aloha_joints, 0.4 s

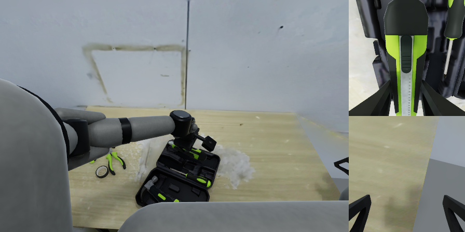R joints 39 50 53 -113 19 45 -53, 360 -536 147, 57 9 -82, 17 -99 1, 89. L joints -42 24 -74 -91 -34 34 -66, 463 22 97, 3 1 -100, -89 46 -2, 35. Torso joints 720. Base. Camera 65 59 699, 69 1 -72, 0 -100 -2
[-0.742, 0.412, -1.289, -1.586, -0.585, 0.597, -1.157, 0.39, 0.681, 0.875, 0.932, -1.979, 0.339, 0.789, -0.925, 0.99, 0.720, 0.000, 0.000, 0.000]

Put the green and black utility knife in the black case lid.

[-0.686, 0.278, -1.264, -1.524, -0.584, 0.789, -1.167, 0.00, 0.681, 0.875, 0.932, -1.979, 0.339, 0.789, -0.925, 0.99, 0.720, 0.000, 0.000, 0.000]
